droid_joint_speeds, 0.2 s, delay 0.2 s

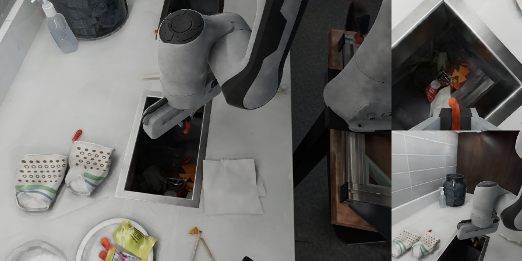R joints 9 22 8 -149 -17 170 117, 403 149 41, 1 1 -100, -63 -77 -2, 7. Camera 312 501 667, 8 -46 -88, -98 -18 0

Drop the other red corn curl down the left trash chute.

[-0.03, 0.05, 0.04, 0.08, -0.01, -0.02, -0.11, 0.97]
